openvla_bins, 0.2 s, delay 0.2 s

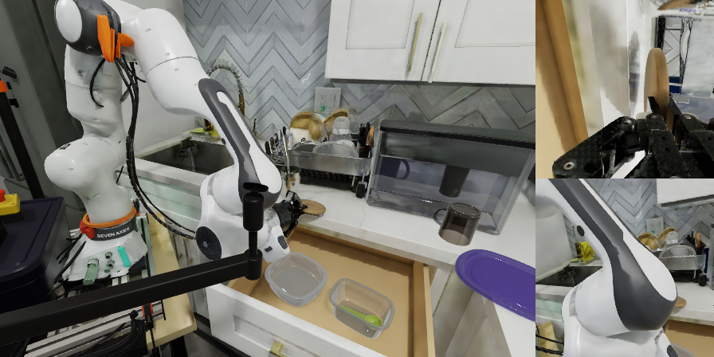R 100 88 730, 62 -9 78, 16 -96 -24, 10. Camera 664, 0 -91 -42

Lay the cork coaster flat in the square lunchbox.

121 156 123 106 135 162 1
